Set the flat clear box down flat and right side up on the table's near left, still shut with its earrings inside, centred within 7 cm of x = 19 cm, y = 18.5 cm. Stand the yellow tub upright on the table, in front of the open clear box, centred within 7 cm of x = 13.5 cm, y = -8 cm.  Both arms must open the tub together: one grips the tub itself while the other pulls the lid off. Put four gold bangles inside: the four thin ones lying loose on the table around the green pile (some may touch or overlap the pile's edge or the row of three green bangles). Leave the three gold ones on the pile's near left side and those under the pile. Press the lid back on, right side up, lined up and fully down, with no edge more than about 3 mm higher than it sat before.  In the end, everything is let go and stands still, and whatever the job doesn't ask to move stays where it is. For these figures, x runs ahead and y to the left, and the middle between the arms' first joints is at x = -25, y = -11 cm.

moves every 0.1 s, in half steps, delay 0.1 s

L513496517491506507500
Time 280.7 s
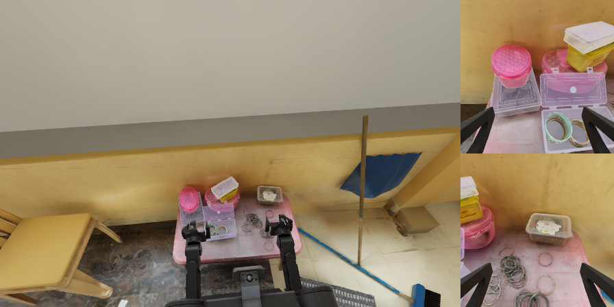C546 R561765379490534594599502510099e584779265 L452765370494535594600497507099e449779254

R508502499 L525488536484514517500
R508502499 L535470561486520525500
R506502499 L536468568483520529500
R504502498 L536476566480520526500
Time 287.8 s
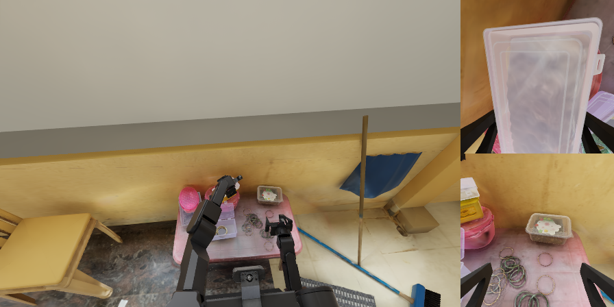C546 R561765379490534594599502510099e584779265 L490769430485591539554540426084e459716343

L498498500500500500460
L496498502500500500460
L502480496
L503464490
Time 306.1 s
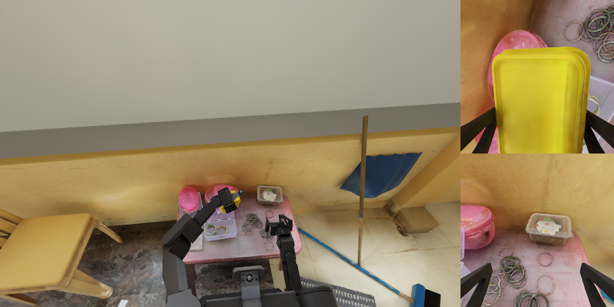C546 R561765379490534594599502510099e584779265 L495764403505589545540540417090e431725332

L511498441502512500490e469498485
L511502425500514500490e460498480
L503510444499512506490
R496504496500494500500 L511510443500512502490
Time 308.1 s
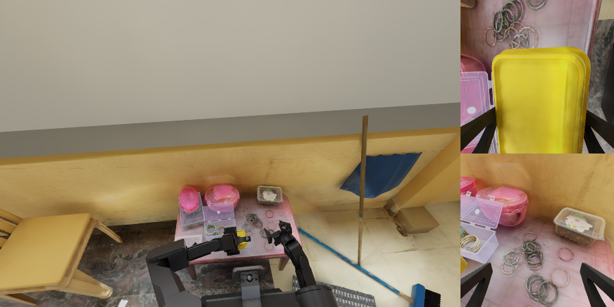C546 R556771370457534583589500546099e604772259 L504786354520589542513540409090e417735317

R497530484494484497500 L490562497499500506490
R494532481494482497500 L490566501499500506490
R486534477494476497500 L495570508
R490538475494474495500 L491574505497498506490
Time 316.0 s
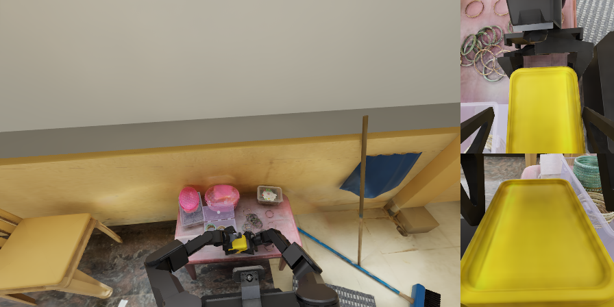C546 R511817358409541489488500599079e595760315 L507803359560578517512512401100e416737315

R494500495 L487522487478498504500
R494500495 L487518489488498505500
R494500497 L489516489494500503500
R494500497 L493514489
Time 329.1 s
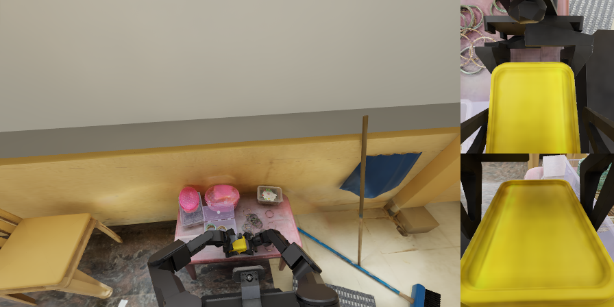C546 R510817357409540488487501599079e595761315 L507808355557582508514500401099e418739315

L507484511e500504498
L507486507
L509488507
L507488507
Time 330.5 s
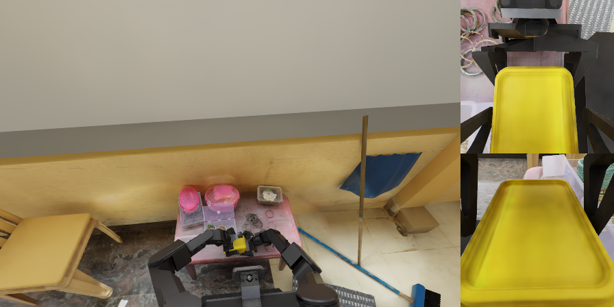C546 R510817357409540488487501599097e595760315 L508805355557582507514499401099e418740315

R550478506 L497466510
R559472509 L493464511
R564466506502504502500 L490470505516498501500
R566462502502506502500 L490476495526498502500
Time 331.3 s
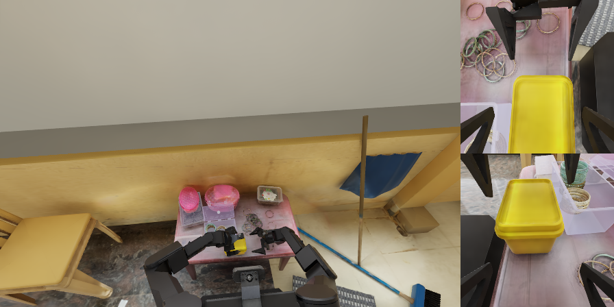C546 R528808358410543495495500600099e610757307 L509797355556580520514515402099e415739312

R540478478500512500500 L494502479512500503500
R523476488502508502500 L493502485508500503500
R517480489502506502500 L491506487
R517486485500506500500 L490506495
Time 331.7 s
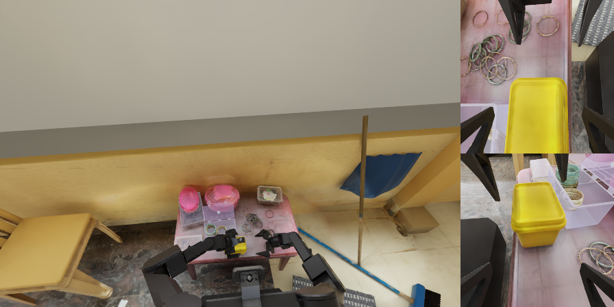C546 R534805355410543502502501600099e616759297 L509796353556579526513522403099e413740310

R519490486500508500500 L490506497
R517488487500506500500 L490506497
R515490487500506500500 L490504497
R515488491 L494504497
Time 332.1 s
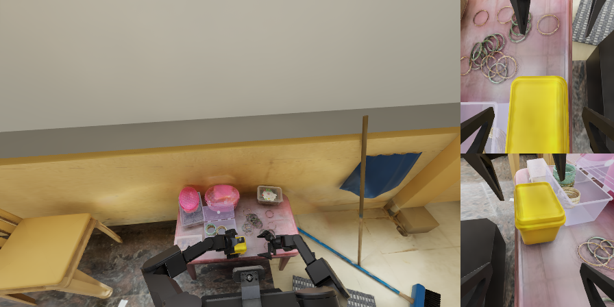C546 R537803353410544506507501600099e618760292 L509796353556579526514523404099e413740309

R515488489500506502500 L498502496
R513492489 L500502496
R509496491
R505498494
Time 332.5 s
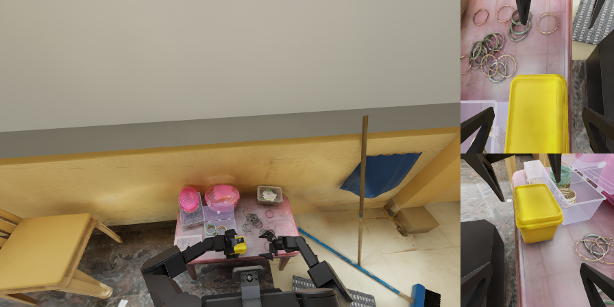C546 R539802352410543509510500599099e620759289 L508796353556579526514523404099e413740309

R504498496
R502496496
R504498496
R502498496
R502500496
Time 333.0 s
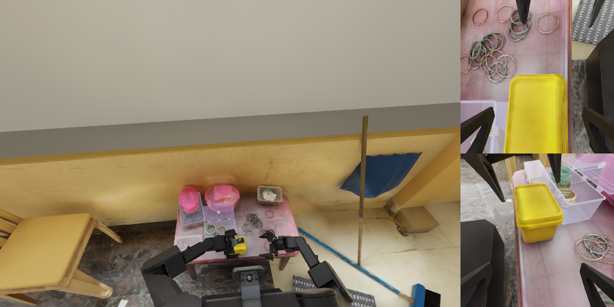C546 R539802352410543509510500599099e620759289 L508797353556579526513523404099e413740309

hold
hold
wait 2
R485512507500492500500 L500506498500504500500
R469524515500484502500 L500512496500508500500
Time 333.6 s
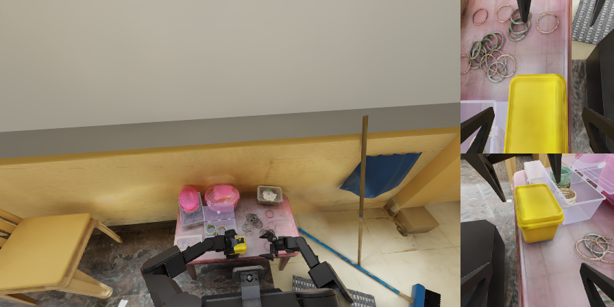C546 R539801352410542509510500600099e619759290 L508797352556579526513523404099e413740309

R455542532500478500500 L498520500
R434538540500474504500 L495524510
R435540528498480500500 L497524512
R440542519498486498500 L501524506
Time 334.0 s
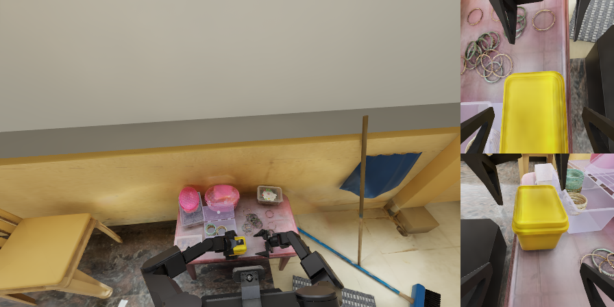C546 R531807356408539497496499600099e613759301 L508800352556579525510523403100e413740309

R440540503498492498500 L502518502
R438536500498494496500 L508510501
R442524501 L509504509
R451520504 L509502515
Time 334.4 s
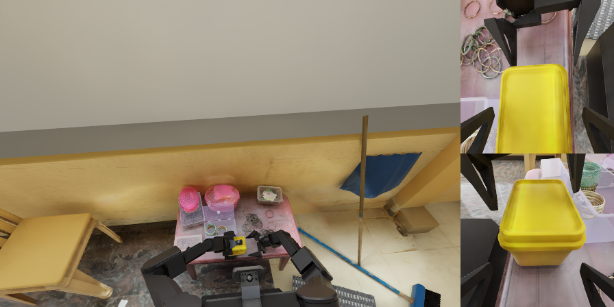C546 R520814355408539491491501600099e604760308 L506803353555579525511523403100e413741309

R461516507 L506500521
R465514507 L506496523
R475508508 L508492521
R487504507 L510488519
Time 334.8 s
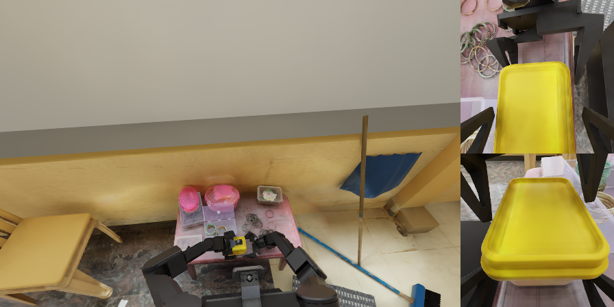C546 R514816355408539491491501600099e599762309 L506804354555580524510522403100e414741310

R495502510502498498460 L511490513
R495502510502498496460 L509490513
R497502510502498496460 L507492511
R495500510502498496460 L501494506
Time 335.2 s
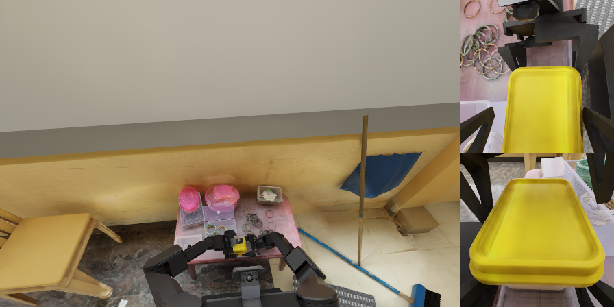C546 R513817355408539491491501600079e598762310 L507803355556579525510523403100e415741311

R495502506500498498460 L502498502
R496502502500500498460
L502504502
L500510502
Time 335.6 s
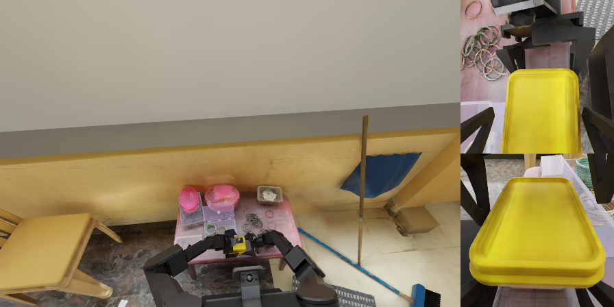C546 R513817356409540491490500600079e598762311 L507803356556579525510523403100e415740311

L500518504
L498520502
L498518500
L496520498
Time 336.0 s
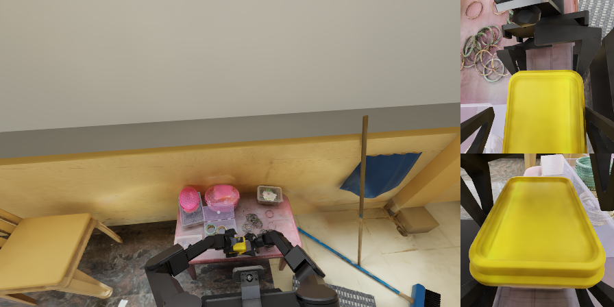C546 R513817356409540491490500599079e598762311 L508804357557579525511523403100e416741311

L496522498
L496520496
L496514496496500502500
L496512496
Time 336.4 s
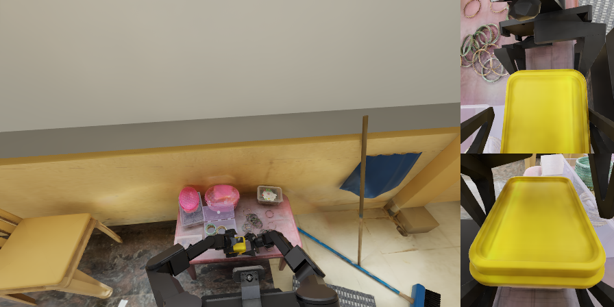C546 R513817356409541491490500599079e598762311 L508806357557579524510523403100e416741312

L494510497490498501500
L497508494482498498500
L498502500482500498500
L497496506482500498500
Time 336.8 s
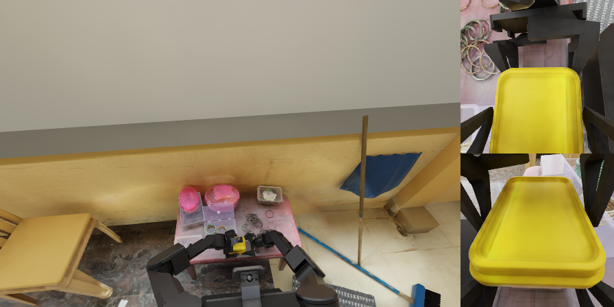C546 R513817356409541491490500599079e598762311 L508808355558580517510514401100e417741312

L498494504482498500500
L498496500482498500500
L500498498488500499500
L498502504
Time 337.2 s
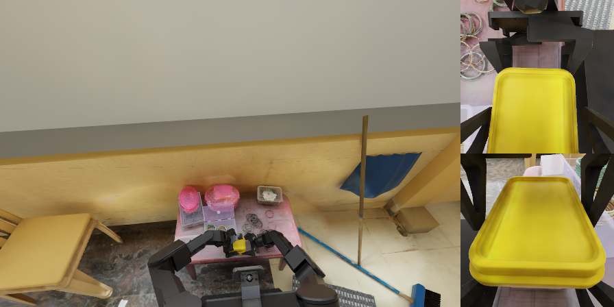C546 R513817356409541491490500599079e598762311 L508807355558581507510501401100e418740315

hold
hold
hold
hold
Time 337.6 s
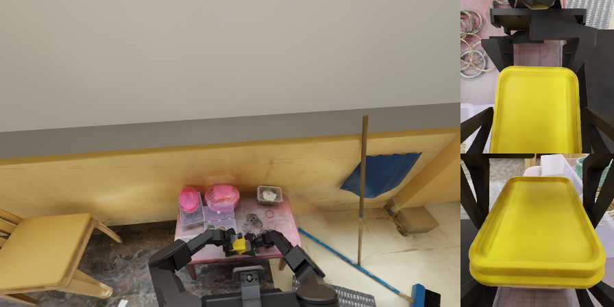C546 R513817356409541491490500599079e598762311 L507807355558581506510500401100e419739315

L502498500500500500460
L500498500500500500460
L502498498500500500460
L502498498500500500460
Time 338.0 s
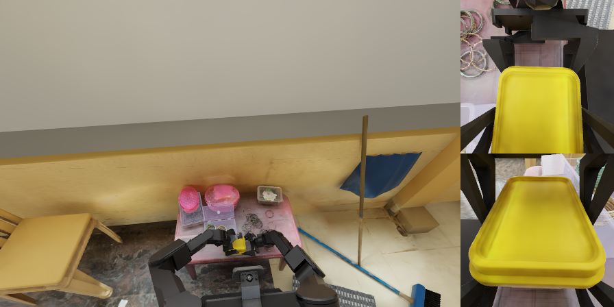C546 R513817356409541490490500599079e598762311 L507807355558581506510500401089e419739315

L502498498500500500460
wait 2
L500494500
L500488502
L500482502
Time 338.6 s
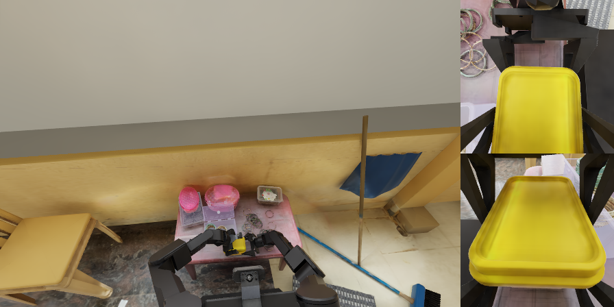C546 R513817356409540490490500599079e598762311 L507807355557582506511499401089e419739315

L502478502
L494468501
L490460503
L474450504
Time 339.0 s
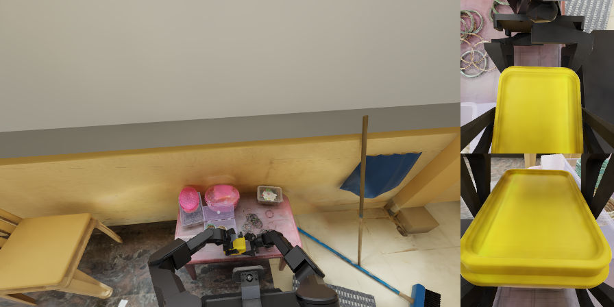C546 R512817356409541491490500599079e598762311 L508804355557582505510498401089e418738316

L455452506
L438452502
L430452500
L450470500
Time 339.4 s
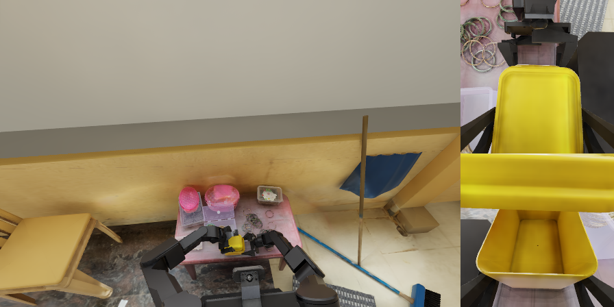C546 R512817356409541491490500599079e598762311 L500795354558581504510498400089e411733313

R502500500500500500522 L448476499
R502502500500500500522 L440474495
R500500500500500500520 L438474496
R500500500500500500505 L423476505e455474462
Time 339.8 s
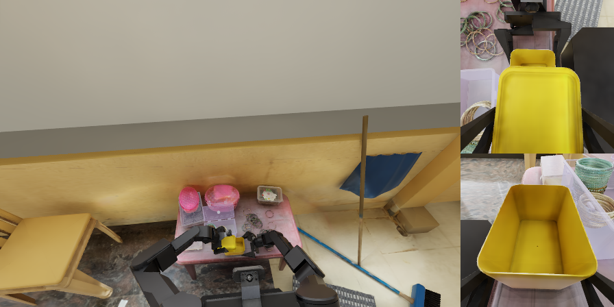C546 R512817356409540491490500599097e598762311 L491791352558582504509498400089e404729309

L430472498e459476462
L444476497
R514492501 L432484492
R528486503 L431478490
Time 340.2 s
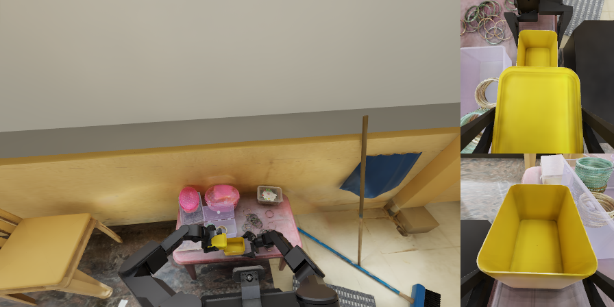C546 R513817356409540491490500600099e598762311 L479787352558582505510499400089e397723303

R532486505 L434480494
R545476508500502500500 L438480498
R555464509498504500500 L450478498
R553468511 L460482498
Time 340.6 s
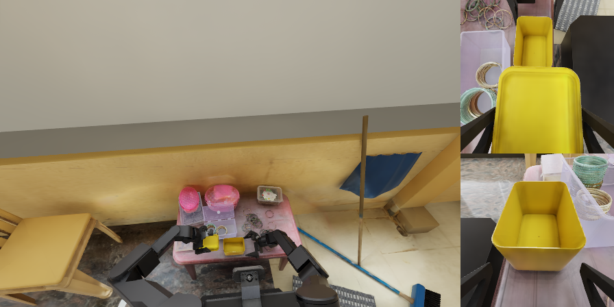C546 R519815356409541490490502600099e602761309 L468784350558581504509499400089e391719298

R545472510497516490491 L470488503
R534470503489524483491 L488492505
R528462501489528487487 L496494504
R522466504489528485493 L496494504
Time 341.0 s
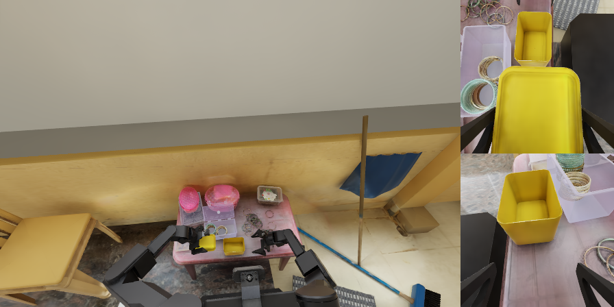C546 R530811358415552498504510599089e608762301 L465783349557582505510499401089e390717296

R515466507491528485488 L496494504
R514466503491528483492e516506459 L496494504
R516468499490526481488e519502466 L496496502
R522468496492522479493 L496498500
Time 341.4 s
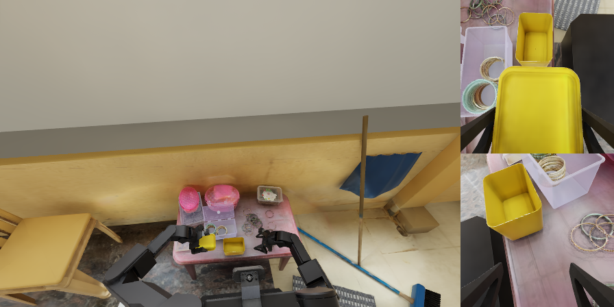C546 R535807359424564510528518594073e609765292 L464782350558582505510499401089e389717296

R524470500492524481488
R520468500489526483493
R522468504492526481489
R520468504491526483494
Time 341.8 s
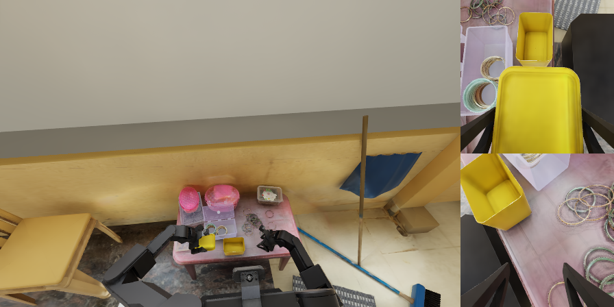C546 R541805359439577516548521585058e611766286 L464782350557582506510500401089e389716296

R520474502491526483490
R516480501491526483494
R518486502490526481492
R520488504490526481495e499498506
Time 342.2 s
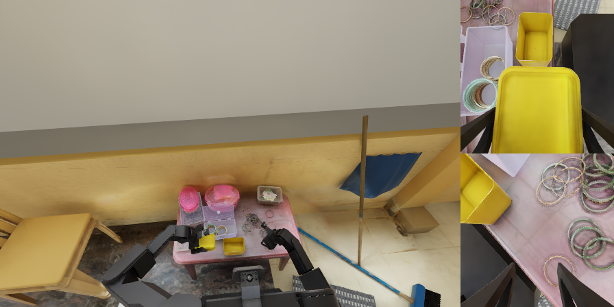C546 R547803360455588518568520571046e610767284 L464782350557582506510500401089e389716296

R522492504492528481493e507492513
R524496502490522477500
R526500506490522479495
R523500514492526479500
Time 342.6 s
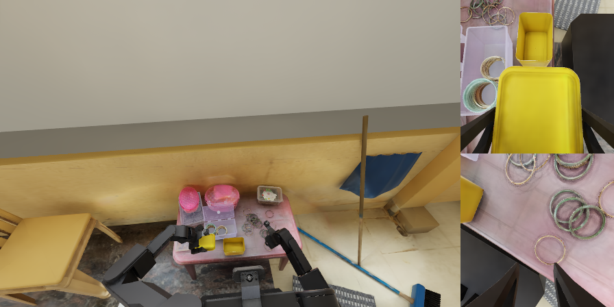C546 R555805359474595515584515552038e609767285 L464782350557582506510500401089e389716296

R515502515491524483500e507486539
R507504515493518487500e516480544
R519506514495510486500
R519504514499508490500
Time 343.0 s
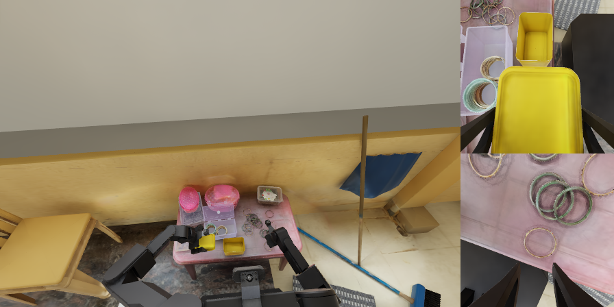C546 R558807359487598511592508537036e609766289 L464782350557582506510500401089e389716296

R513502513499506492500
R511502513499508492500e519476534
R509504513499508492500e524472540
R515502511497502490500
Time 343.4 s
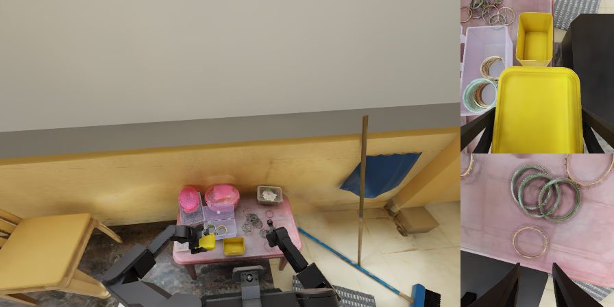C546 R560809359492599509595505531036e610765291 L464782350557582506510500401089e389716296

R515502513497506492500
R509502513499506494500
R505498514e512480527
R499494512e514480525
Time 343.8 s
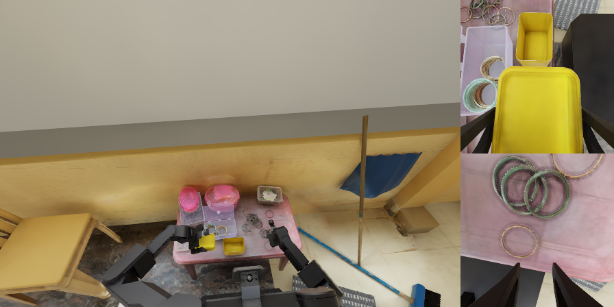C546 R563811360497600506596502526036e612763294 L464782350557582506510500401089e389716296

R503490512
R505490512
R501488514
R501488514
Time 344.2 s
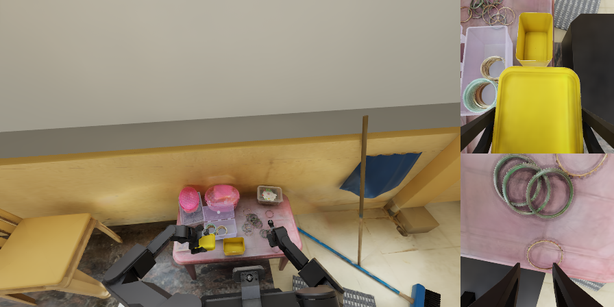C546 R563811359497600505596502527036e613761296 L464782350557582506510500401089e389716296

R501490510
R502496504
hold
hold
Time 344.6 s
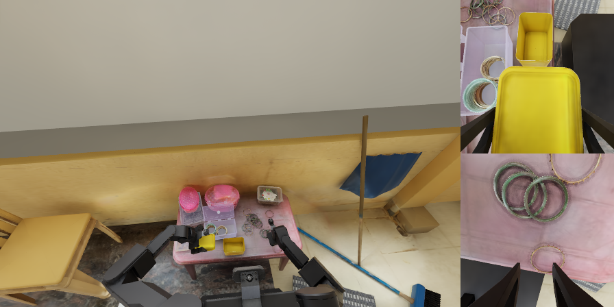C546 R563810361497600506596501527036e614760297 L464782350557582506510500401089e389716296

hold
R516498495
R535496489
R548496482
R542500478e551464493
R532506475e547462496
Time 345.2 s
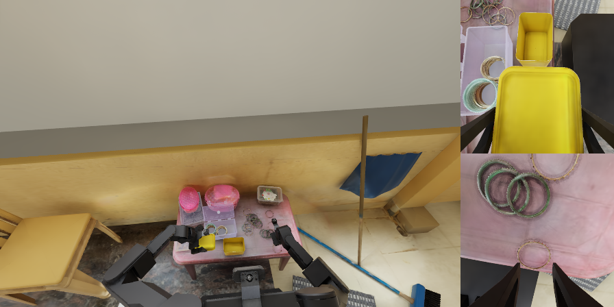C546 R569809361497600508597501526036e619757296 L464782350557582506510500401089e389716296

R534504479498498496500
R511496491
R499504490e515482507
R499512490e515480511
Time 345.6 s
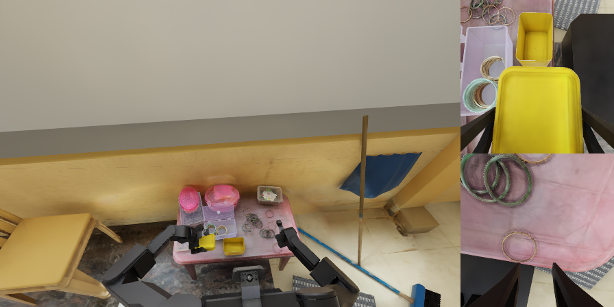C546 R575810358498600508597500526036e625752295 L464782350557582506510500401089e389716296

R509514491
R504510500
R500514498
R502514496e507486513
